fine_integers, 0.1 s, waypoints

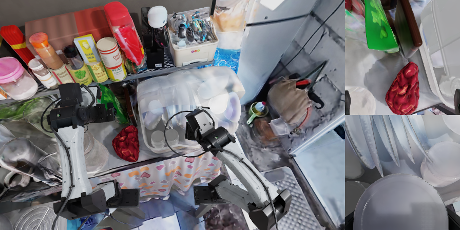R 235 -142 212, 63 3 -78, -5 -100 -8, 68. L 271 239 308, 58 -15 -80, -3 -99 16, 98. Camera -164 -29 980, 52 -1 -85, -3 -100 -1
23521,-14222,21240,-29050,1124,-10221,6771,27061,23907,30803,28364,263,9087,9820

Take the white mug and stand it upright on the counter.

20445,-9549,24548,-25231,2450,-7600,2634,26954,18192,34031,24260,-169,11341,9820
